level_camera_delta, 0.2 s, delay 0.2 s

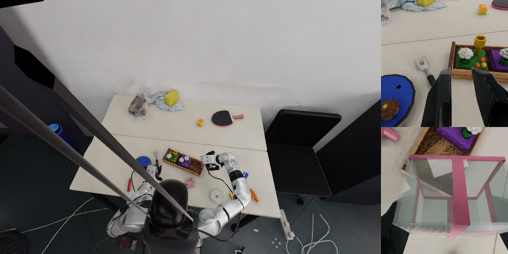R 125 905 458, -50 82 27, -6 -34 94, 70. L -153 906 431, 26 26 93, 96 0 -27, 22. Camera 1012, 2 79 62, 100 -3 0

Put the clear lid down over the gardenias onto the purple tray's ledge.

R435492527519448437493 L500500500500500500499
